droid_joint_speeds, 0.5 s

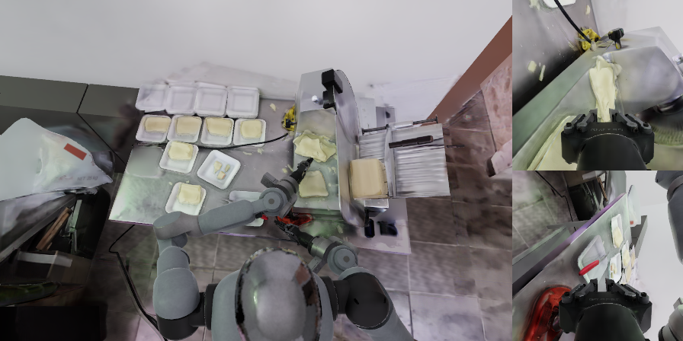R joints -113 56 25 140 -73 21 -27, 275 -61 121, 58 64 -50, 34 37 87, 15. L joints 25 -72 43 -104 -130 -38 -38, 504 -211 171, 68 -57 -45, 35 -29 89, 23. Camera -3 30 1306, 39 -2 -92, -6 -100 -1

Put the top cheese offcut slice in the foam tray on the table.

[0.00, 0.00, 0.00, 0.00, 0.00, 0.00, 0.00, 0.84, 0.23, -0.31, -0.06, 0.12, 0.55, -0.31, -0.19, 0.77]
